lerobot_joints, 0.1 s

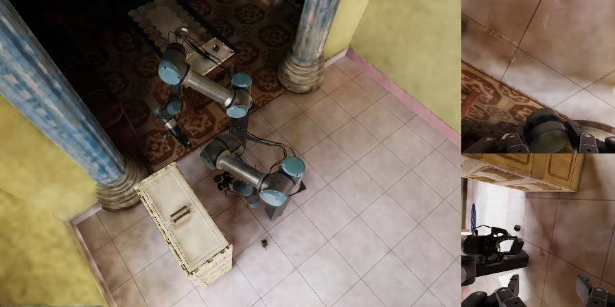R joints 57 -35 115 -123 -63 111, 401 -256 405, -30 73 -62, 26 -56 -79, 72. L joints 28 14 122 -274 -92 -20, 295 6 301, 32 -68 -66, 73 62 -28, 54. Camera 540 727 2162, -19 -41 -89, -91 42 0
{"right_j1.pos": 57.1, "right_j2.pos": -35.3, "right_j3.pos": 114.8, "right_j4.pos": -122.7, "right_j5.pos": -63.4, "right_j6.pos": 111.5, "right_grip.pos": 82, "left_j1.pos": 27.7, "left_j2.pos": 13.5, "left_j3.pos": 121.9, "left_j4.pos": -273.9, "left_j5.pos": -92.1, "left_j6.pos": -20.1, "left_grip.pos": 61}

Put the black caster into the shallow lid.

{"right_j1.pos": 68.2, "right_j2.pos": -24.4, "right_j3.pos": 111.8, "right_j4.pos": -122.9, "right_j5.pos": -54.6, "right_j6.pos": 118.2, "right_grip.pos": 82, "left_j1.pos": 27.7, "left_j2.pos": 13.5, "left_j3.pos": 121.9, "left_j4.pos": -273.9, "left_j5.pos": -92.1, "left_j6.pos": -20.1, "left_grip.pos": 15}
